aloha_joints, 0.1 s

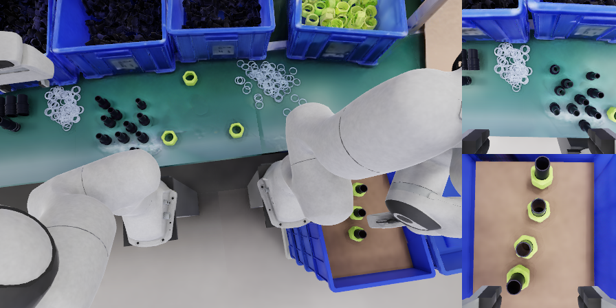R joints -90 6 -24 -167 12 172 -81, -153 -521 70, -1 1 -100, 2 -100 -1, 62. L joints 15 -37 19 -157 14 120 67, 279 424 303, 0 0 -100, 2 -100 0, 78. Camera -81 -36 865, 22 -3 -97, -12 -99 0
[0.264, -0.654, 0.338, -2.743, 0.239, 2.103, 1.173, 1.00, -1.565, 0.099, -0.423, -2.922, 0.202, 3.008, -1.416, 0.80]

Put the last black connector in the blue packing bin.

[0.264, -0.654, 0.338, -2.743, 0.239, 2.103, 1.173, 1.00, -1.538, 0.075, -0.441, -2.936, 0.195, 2.996, -1.388, 0.83]
